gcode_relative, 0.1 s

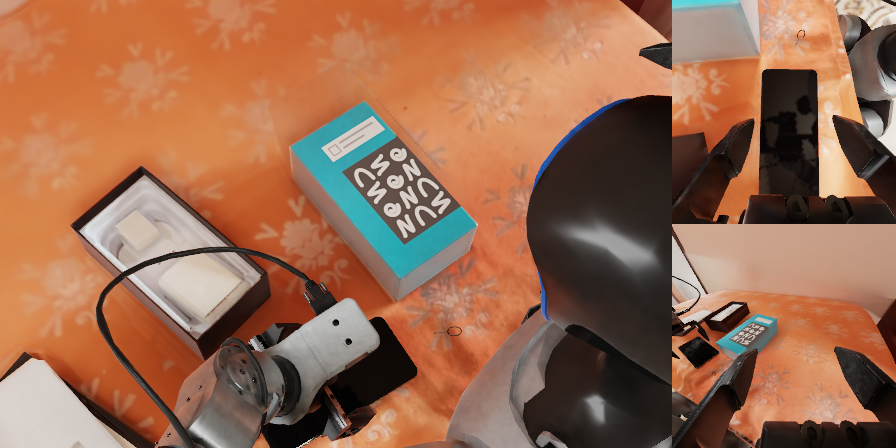R 164 -276 174, 88 40 -24, 40 -92 -4, 82. L 170 78 32, -10 -58 -81, -99 15 1, 81. Camera 6 225 786, 34 -29 -89, -65 -76 0

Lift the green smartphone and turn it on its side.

T2 G91 G1 X-0.2 Y-0.8 Z-2.5 A0.1 B0.0 C-0.1 S81.9
